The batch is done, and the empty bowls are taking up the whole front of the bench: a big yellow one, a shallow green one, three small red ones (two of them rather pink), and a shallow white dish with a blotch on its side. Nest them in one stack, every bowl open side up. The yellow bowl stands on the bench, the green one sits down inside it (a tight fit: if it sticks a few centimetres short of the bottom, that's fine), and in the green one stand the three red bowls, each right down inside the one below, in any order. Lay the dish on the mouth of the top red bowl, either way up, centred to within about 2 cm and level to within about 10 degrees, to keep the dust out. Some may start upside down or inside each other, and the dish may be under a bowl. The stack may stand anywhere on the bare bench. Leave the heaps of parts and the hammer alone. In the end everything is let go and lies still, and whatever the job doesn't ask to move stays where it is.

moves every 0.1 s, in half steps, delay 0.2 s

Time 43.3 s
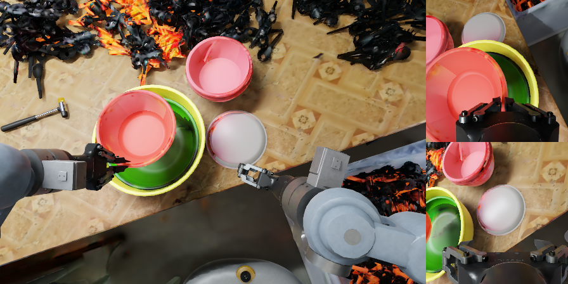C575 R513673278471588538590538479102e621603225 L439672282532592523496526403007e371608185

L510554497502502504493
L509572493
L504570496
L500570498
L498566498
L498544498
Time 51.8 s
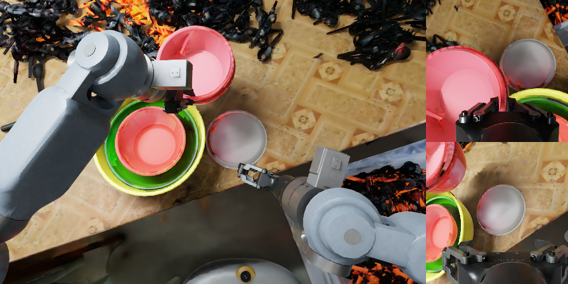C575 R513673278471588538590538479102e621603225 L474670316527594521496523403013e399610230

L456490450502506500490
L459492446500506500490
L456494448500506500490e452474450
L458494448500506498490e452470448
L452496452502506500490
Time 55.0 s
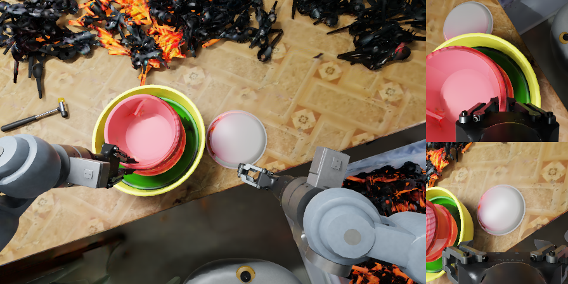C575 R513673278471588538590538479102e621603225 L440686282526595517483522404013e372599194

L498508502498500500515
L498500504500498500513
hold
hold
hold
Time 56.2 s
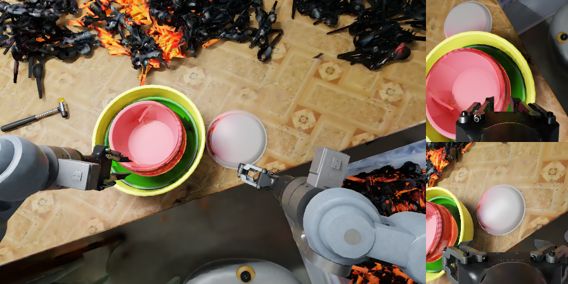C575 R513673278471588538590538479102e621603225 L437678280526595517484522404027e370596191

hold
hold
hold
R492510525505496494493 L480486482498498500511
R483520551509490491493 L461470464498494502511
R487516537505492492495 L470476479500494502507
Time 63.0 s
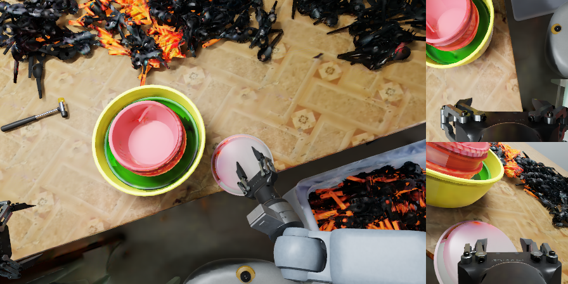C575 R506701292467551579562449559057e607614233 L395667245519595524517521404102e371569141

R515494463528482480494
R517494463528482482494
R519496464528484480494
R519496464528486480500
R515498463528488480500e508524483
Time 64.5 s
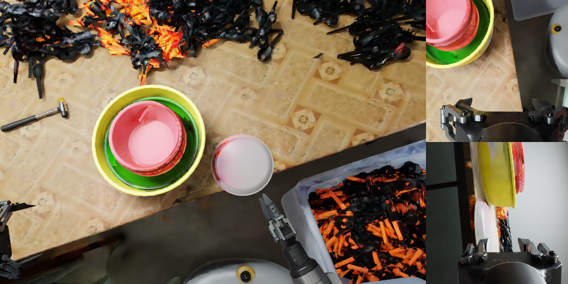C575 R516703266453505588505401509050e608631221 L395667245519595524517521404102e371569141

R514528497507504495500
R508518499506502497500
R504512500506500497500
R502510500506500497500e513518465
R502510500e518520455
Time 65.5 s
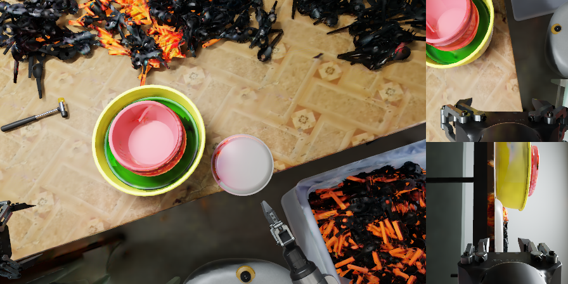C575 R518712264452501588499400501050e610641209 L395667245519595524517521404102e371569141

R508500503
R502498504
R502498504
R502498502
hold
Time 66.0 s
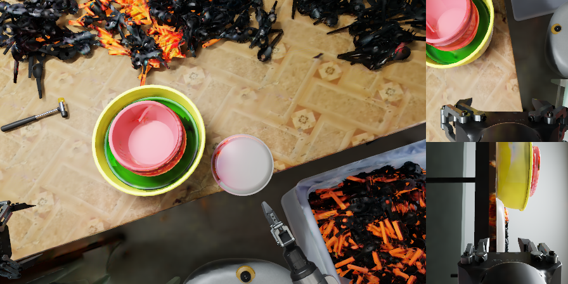C575 R518712263452501588500400501050e610641207 L395667245519595524517521404102e371569141

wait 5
R488500523502500500500
R478500546
R469496559
R473496560e484510505
R480478540504502502490e499506494
R492462523506504503490
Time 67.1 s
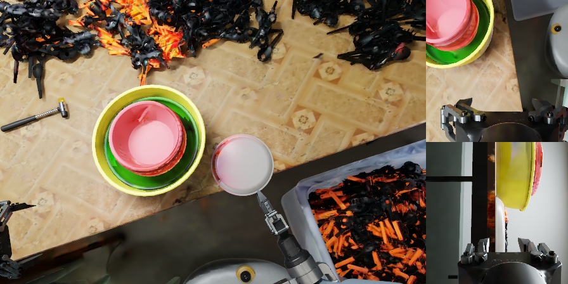C575 R512712273451500587500400499050e608642209 L395667245519595524517521404102e371569141

R494448503508500505500
R498434500511500507500
R495424510515500509486e518496483
R486420517517500510486e512502483
R490444519513502509483
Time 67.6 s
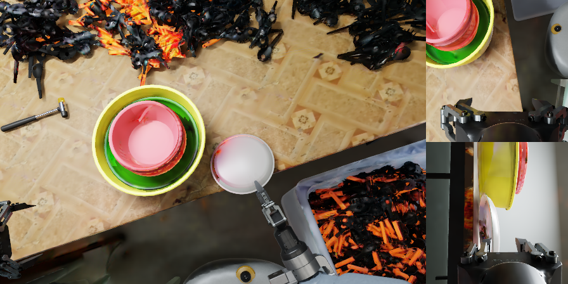C575 R511697276452489587505401490037e609641209 L395667245519595524517521404102e371569141

R491464515509500507490
R493484507504500502474
R496494504502500500478e501504492
R496496502500500500488e501506490
hold
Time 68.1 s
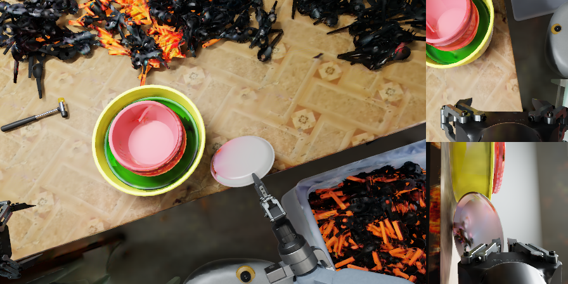C575 R509689279453480586509402482005e610641207 L395667245519595524517521404102e371569141

hold
hold
R510462497
R523424494
R518410496489494513496
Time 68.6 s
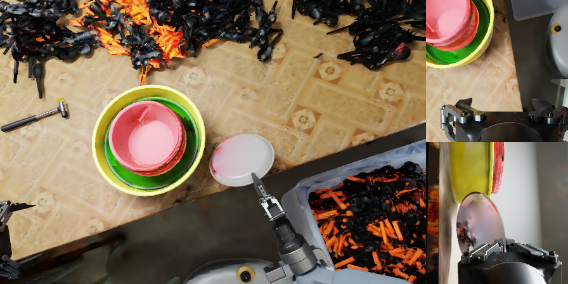C575 R510687279454482587508402483005e613639205 L395667245519595524517521404102e371569141

R505418494478486524496e560442481
R496432496474486526496e550452478
R496442502474488526496
R490450503472488526496
R492454505472490524496
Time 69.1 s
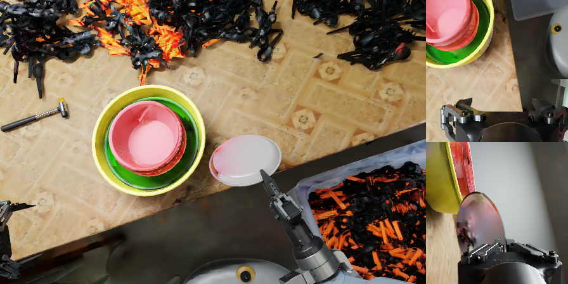C575 R513670278448489585526403504005e625627203 L395667245519595524517521404102e371569141

R492468501487494515496
R496484500
hold
hold
hold
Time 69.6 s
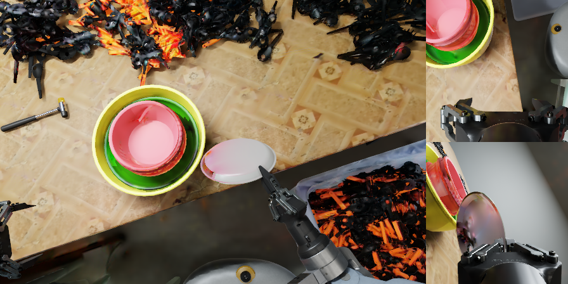C575 R512665279446494584535408516005e629621201 L395667245519595524517521404102e371569141

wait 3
R498500500487498511496
R498500502474496520496
R502500502470496523496
R502498504470496523496
R501498506470496523496
R503496508472498524496
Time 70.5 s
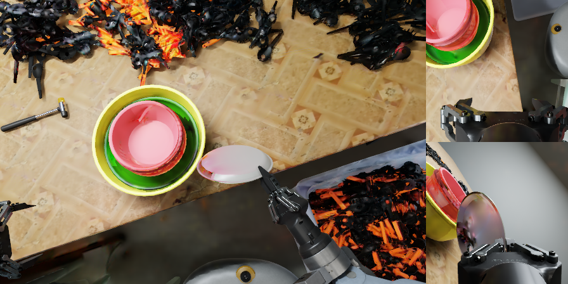C575 R511666279443502582549420536005e631619200 L395667245519595524517521404102e371569141

R503498508472500524496
R501500508470500523496
R501502510470500523496
R503502510470500523496
R503504510470500521496
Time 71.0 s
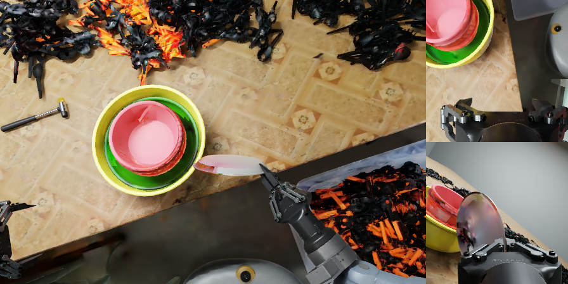C575 R512667281441513580564446555005e633616198 L395667245519595524517521404102e371569141

R503504512470502521496
R503504512470504521496
R503504512470504521496
R503502514470504521496
R503502516470504521496e503500490
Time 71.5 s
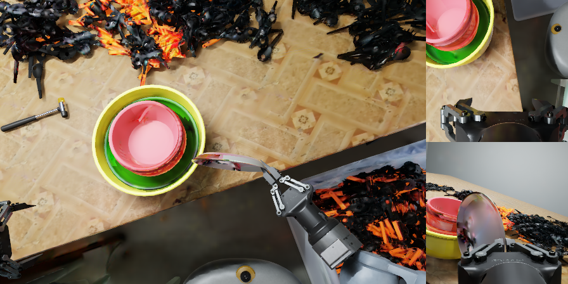C575 R513670283440524576573479565005e635614197 L395667245519595524517521404102e371569141

R505506516470506521496e503504492
R509514515468508519496
R507516517468508519496
R506512519470508519496
R504512520470510519496
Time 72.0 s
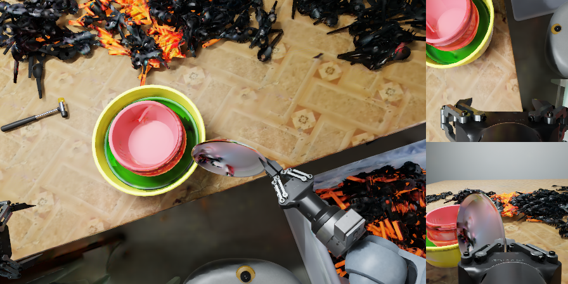C575 R514673287439534571578513561005e635614196 L395667245519595524517521404102e371569141

R502512520470510519496
R502510520470510519496
R506510523470510517496
R504510524470512517496
R504510524470512517496
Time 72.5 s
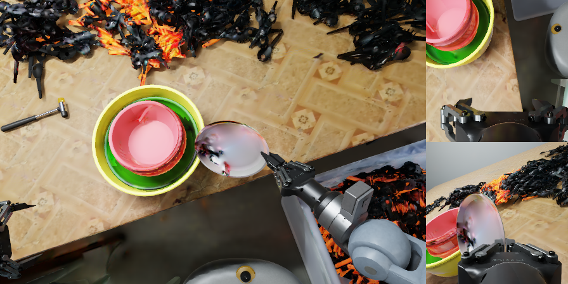C575 R515678291439544566579543545005e634614198 L395667245519595524517521404102e371569141

R504512524468512517496
R506512527468514517496
R505512529471516515496e489520507
R508514527471516515496e487522507
R508518525469516515496
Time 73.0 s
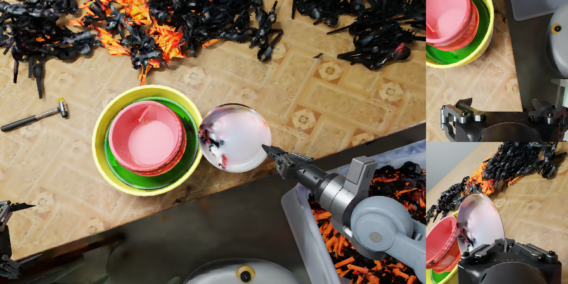C575 R517682297439553559575564519005e632616201 L395667245519595524517521404102e371569141

R510520527469518513496
R507522531471518513496
R505524531471518513496
R509538531471520513496
R509544531473520512496
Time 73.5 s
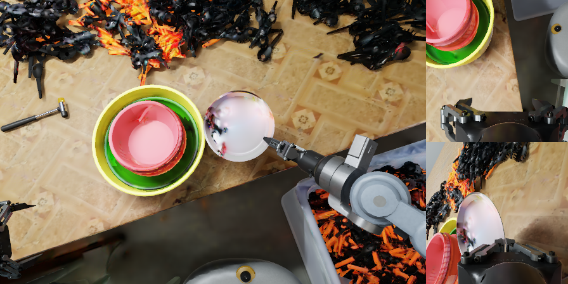C575 R518689302441562552566574486005e628621204 L395667245519595524517521404102e371569141

R508532521483512507496
R505528514488508505496
R503530512485510507496
R503532512486508505496
R503524510490508505496
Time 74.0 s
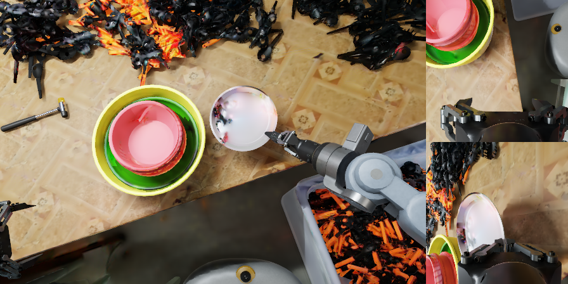C575 R520698307442566548558574466005e623625207 L395667245519595524517521404102e371569141

R501514510494506503496e490516499
R499512506
R500512504498502502496
R502512502
R498512504498502504496
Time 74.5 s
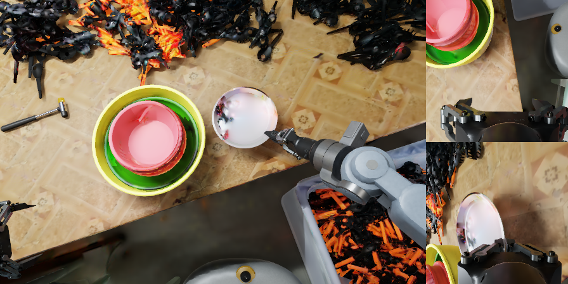C575 R521703309443568546555573459005e621628209 L395667245519595524517521404102e371569141

R498512504
R498510502498502502496
hold
R496500500
hold
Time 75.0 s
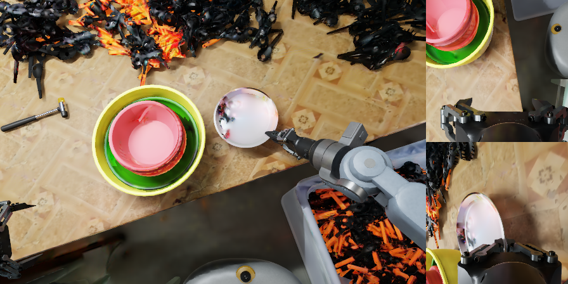C575 R521706310444569546554573458005e620629209 L395667245519595524517521404102e371569141

hold
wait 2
R498516500
R500530500
R500530496
R502526498
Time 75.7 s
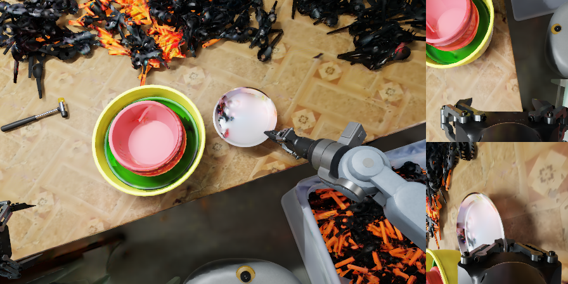C575 R520708310443568546553573457005e619630209 L395667245519595524517521404102e371569141

R500520500
R500520498
R498506500498500500514
R494494503500498500512
R498488502500498500516
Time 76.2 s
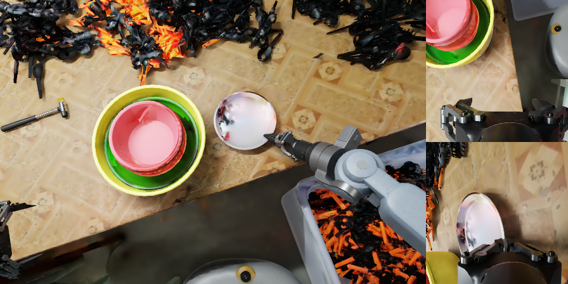C575 R520713310443569546553573457006e618632209 L395667245519595524517521404102e371569141

R504488500500500500509
R506488499500494500512
R506490501500488500509
R505494507502492500506
R508498505
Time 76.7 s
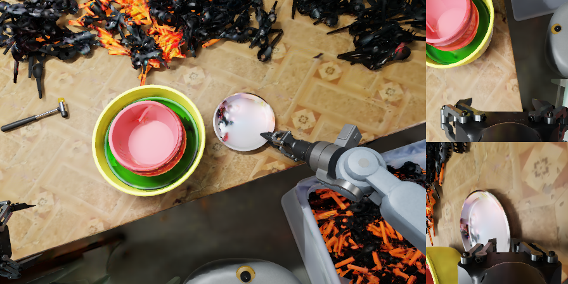C575 R519711309440568542555573459028e618631210 L395667245519595524517521404102e371569141

R504502500
hold
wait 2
R500502504
R497504508
R497502506500500498470
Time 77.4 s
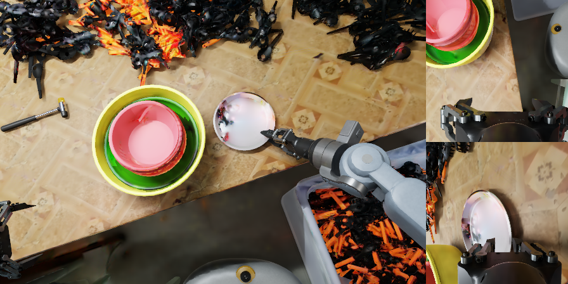C575 R520711310440568542555573460029e618630210 L395667245519595524517521404102e371569141

R498500502500500498470
R500500502500500500481
R498498500
hold
hold
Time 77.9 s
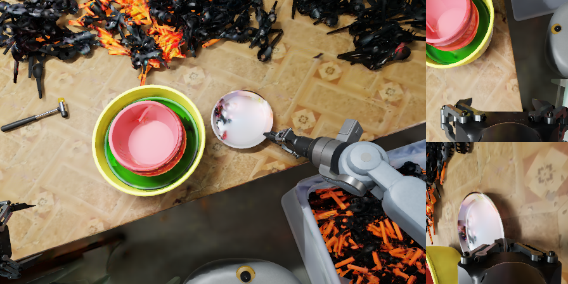C575 R520711311441568542556573460005e618630211 L395667245519595524517521404102e371569141

R498460502
R498420502
R495384506
R490376501
R459388490e502496500
R431402482e485514509
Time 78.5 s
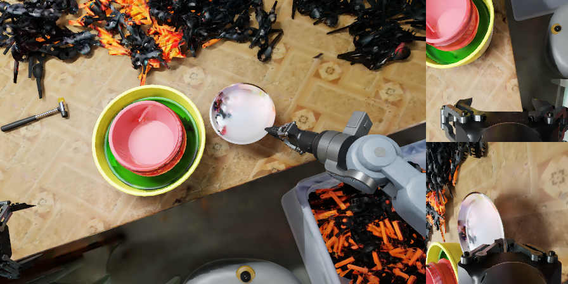C575 R520693310441569542556572459005e620626211 L395667245519595524517521404102e371569141

R406422470
R407432468502498504496
R416450474
R426470475e460532517
R432490476e457538512
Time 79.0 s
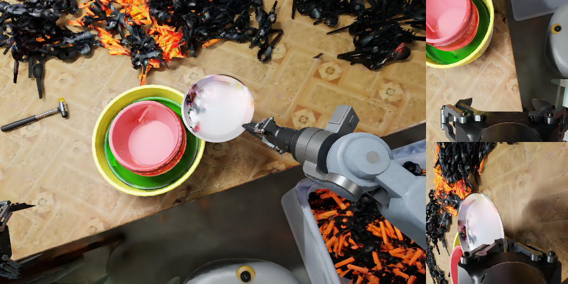C575 R500674305440568543555574460005e615628215 L395667245519595524517521404102e371569141

R430496476
R432502476502500502496
R432504474
R430504472
R430502474
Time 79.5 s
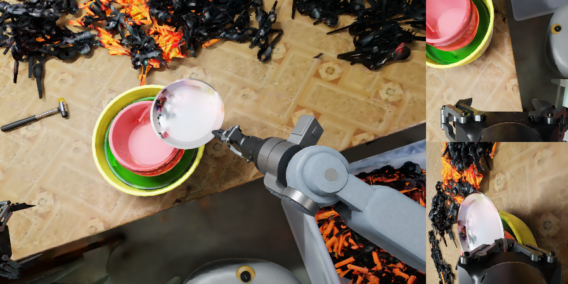C575 R483673300440567544554575461005e605635220 L395667245519595524517521404102e371569141

R432502478
R441502483e453524508
R461502488e468522501
R469506489
R475506492
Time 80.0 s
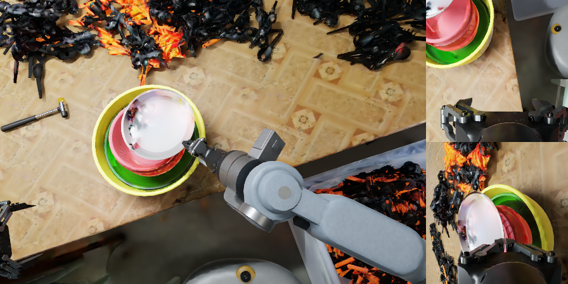C575 R468673294439567543554575462005e594639224 L395667245519595524517521404102e371569141

R473508488500500502496
R479508490
R483508492
R484506495
R486508495
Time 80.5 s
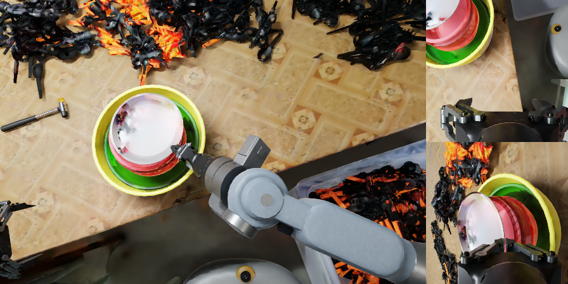C575 R462674292439566544553575461005e589642224 L395667245519595524517521404102e371569141

R488510497
R488510495
R490508497
R494506497
hold
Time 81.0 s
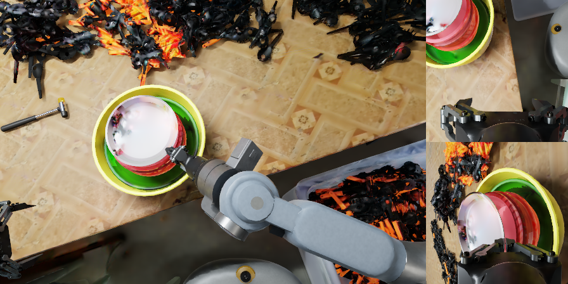C575 R459675292439566544553575461005e587642225 L395667245519595524517521404102e371569141

hold
hold
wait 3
R498510502502500502496
R498518502
R500524500500498502496
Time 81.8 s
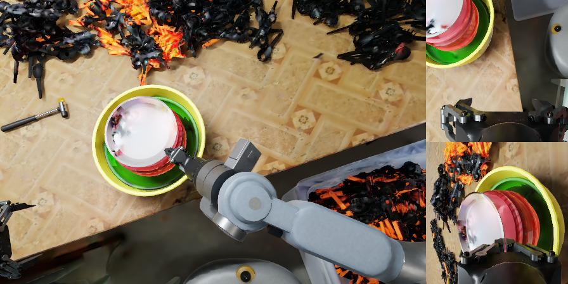C575 R458676292438565545553576462005e587643224 L395667245519595524517521404102e371569141

R500512502
R504512502
R502512500
R502516500
R504510500
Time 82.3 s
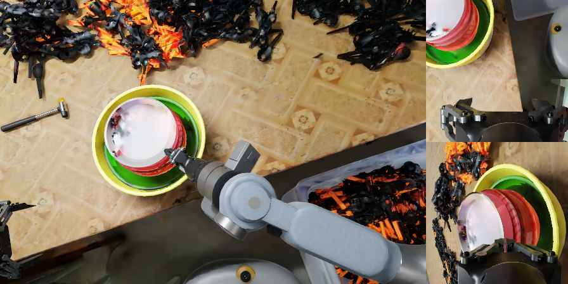C575 R458680292437564544552577463005e587644223 L395667245519595524517521404102e371569141

R504504500
R500500502500500500514
R498496504500500500512
R498496502500500500509
R500496502
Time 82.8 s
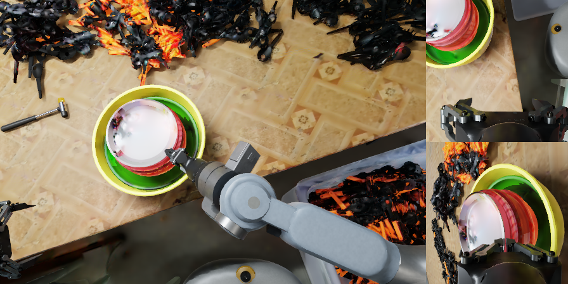C575 R458680292437564544552577462014e587644223 L395667245519595524517521404102e371569141

hold
hold
hold
hold
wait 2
R508498495498502500500
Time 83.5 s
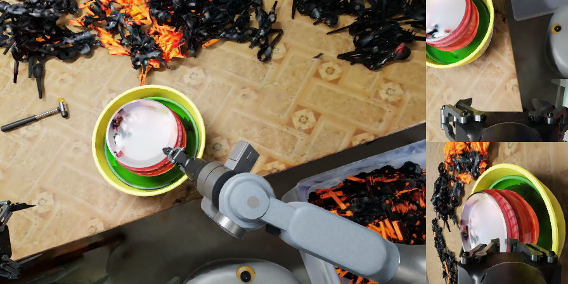C575 R458680292437564544552577463015e587644223 L395667245519595524517521404102e371569141

R517494491
R521494486
R522498482
R520496482
R518488483
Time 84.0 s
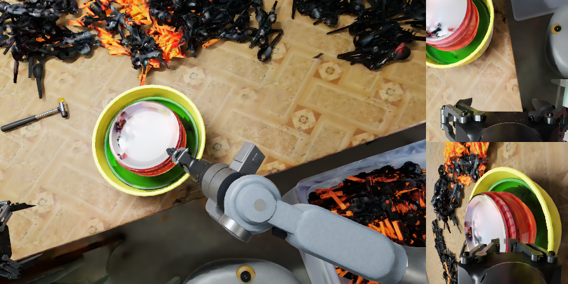C575 R461679291438564544552577462015e590644222 L395667245519595524517521404102e371569141

R524476480
R532468477
R546448480500500500540
R556430483500500500540
R557422491502500502540
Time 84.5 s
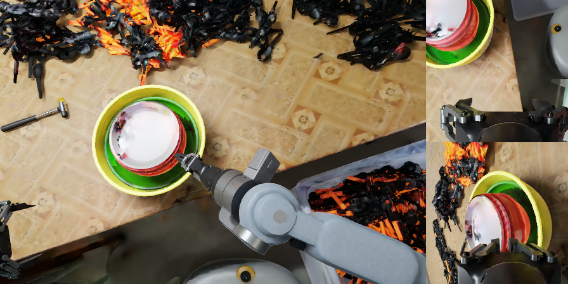C575 R469672286438565544552576461026e597641219 L395667245519595524517521404102e371569141

R553426495502500502540e539480487
R533454495500498500540e521492492
R512476497500498500534
R504496496500500500519
R502498500500500500508
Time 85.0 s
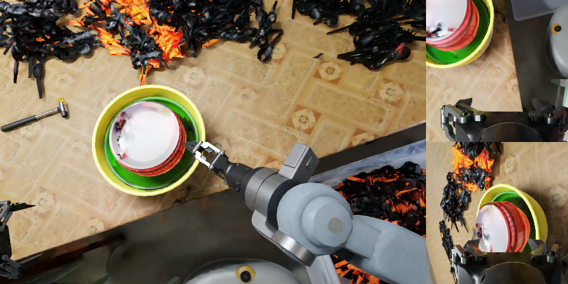C575 R479658285437565543552576461095e605637218 L395667245519595524517521404102e371569141

hold
hold
hold
hold
hold
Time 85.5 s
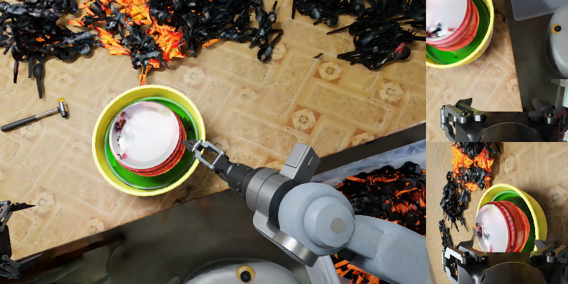C575 R479658285437565543552576461102e605637218 L395667245519595524517521404102e371569141

hold
hold
hold
hold
hold
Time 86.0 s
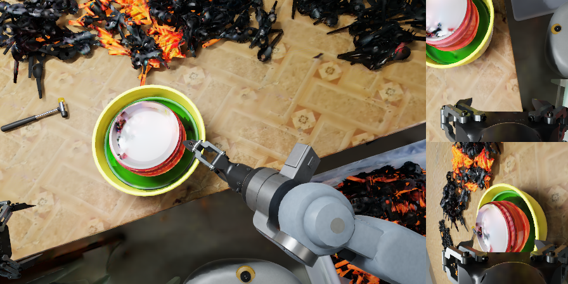C575 R479658285437565543552576461102e605637218 L395667245519595524517521404102e371569141

hold
hold
hold
hold
